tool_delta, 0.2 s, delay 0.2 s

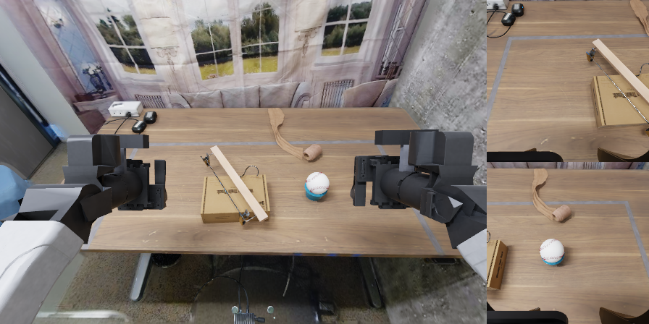R 278 433 296, 3 66 75, 100 -2 -2, 74. L -230 443 301, 1 69 73, 100 1 -2, 73. Camera 670, -1 73 68, 100 2 0

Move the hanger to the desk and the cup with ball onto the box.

R498497517502500498500 L506516520504500495472
